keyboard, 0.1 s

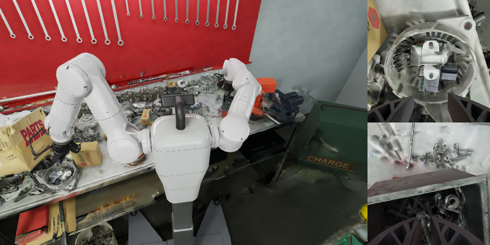R 307 807 1206, 5 99 14, 40 -15 91, 6. L -588 787 651, -37 93 4, -3 3 -100, 39. Camera 958, 0 65 76, 100 0 0

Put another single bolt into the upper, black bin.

R> d1 f2 x6
